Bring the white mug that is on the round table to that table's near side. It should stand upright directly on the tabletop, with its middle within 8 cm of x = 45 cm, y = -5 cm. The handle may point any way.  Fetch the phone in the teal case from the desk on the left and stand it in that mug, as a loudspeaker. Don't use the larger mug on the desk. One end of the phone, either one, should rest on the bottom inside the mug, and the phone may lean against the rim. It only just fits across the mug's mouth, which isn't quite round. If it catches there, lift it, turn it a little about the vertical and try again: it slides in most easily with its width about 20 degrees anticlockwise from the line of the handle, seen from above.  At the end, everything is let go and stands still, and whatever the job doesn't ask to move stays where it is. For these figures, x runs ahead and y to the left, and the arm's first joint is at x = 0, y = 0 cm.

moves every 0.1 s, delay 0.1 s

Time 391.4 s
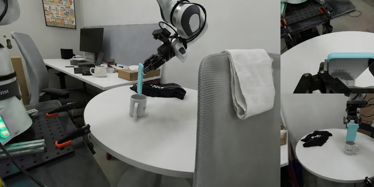C520 R501532411424564485480499598072e469437356

R497508498500499498490
R496506497
R496504497
R496502497
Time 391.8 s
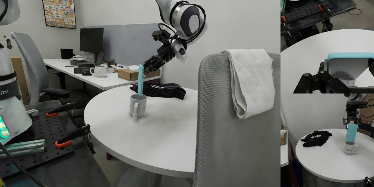C520 R501534412425565485480499598072e469437356

R496501497
R496501496
R496501496
R496501496
R496501496
R496501496
R496500497
R497499497
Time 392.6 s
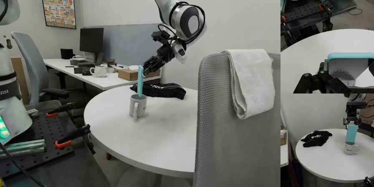C520 R501535411425565485480499598072e469437356

R498498498
R499497498
R500497498
R500498498
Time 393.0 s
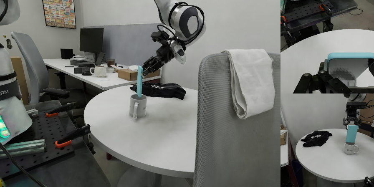C520 R500535411425565485480500598072e469436356

hold
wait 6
R500502500
R500506500
R500509500
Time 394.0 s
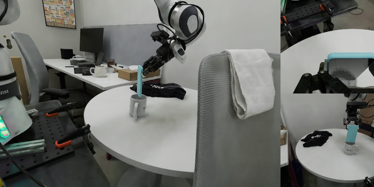C520 R500535411426565485479500598072e469436356

R500511500
R500512501
R500513502
R500511502
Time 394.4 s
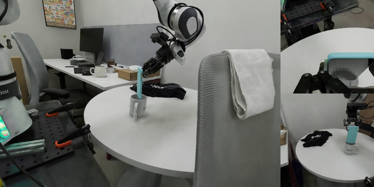C520 R500537410426566485480500598072e469436355

R500512503
R500513503
R500513503
R501511502
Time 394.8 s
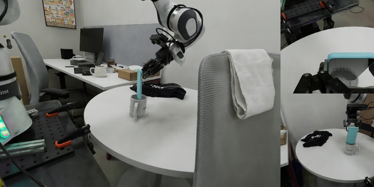C520 R500538410426566485480500598072e469436355

R501509502
R501507502
R501506502
R501506502
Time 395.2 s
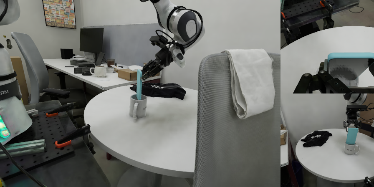C520 R500539410426566485480500598072e469437355

R501506502
R501506502
R501505503
R502504503
R503501503
R503500503
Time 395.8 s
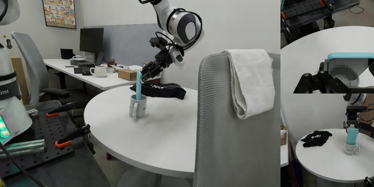C520 R499541410426565484479500598072e470437356

R503499503
R503499503
R503499503
R503499503
R503499503
R503499503
R503499503
R502499502
R501498502
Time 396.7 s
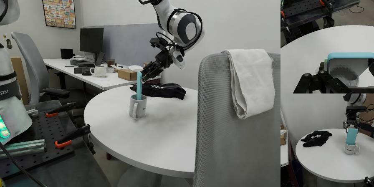C520 R500541410426565485479500598072e470438356

R500498501
R499497501
R499497501
R499497501
R499497501
R499497501
R499497501
R499497501
R499498500
R498505500
R498512500
R498519500
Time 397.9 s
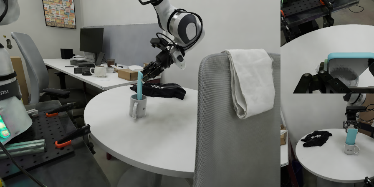C520 R500542411426566485479499598072e471439356

R499524500
R501526500
R502527500
R502525500
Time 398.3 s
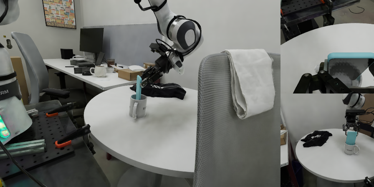C520 R499547411425564484479500598072e472442357

R502523500
R502519501
R502513501
R502511501
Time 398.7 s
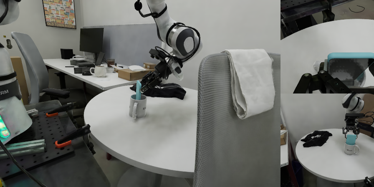C520 R499553410425564484479500598072e474445357

R503511501
R503510500
R502511500
R502512500
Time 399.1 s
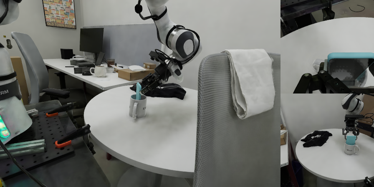C520 R500556411425564484480500598072e474446358

R502511500
R502508500
R502506500
R502504500
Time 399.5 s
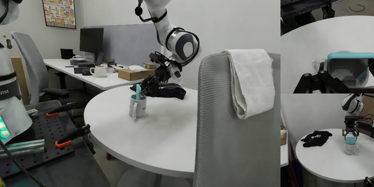C520 R499557411425564484480500598072e475447358

R502504500
R502504500
R502504500
R502504500
R502504500
R502504500
R502504500
R502504500
R501504500
R501504500
R501504500
R501504500500500499517
R501504500500500499517
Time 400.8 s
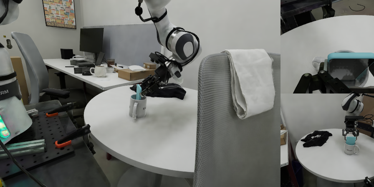C520 R500558411425564484479500598072e475447358

R501504500500500499517
R497501499499500501510
R494498499
R494497499
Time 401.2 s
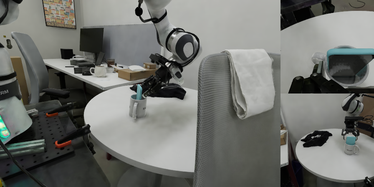C520 R501559411427566485480500598088e475448358

R495497499
R495496498
R496496498
R496496498
R496496498
R499487499
R503478499
R506469500
R508461501
R509448502
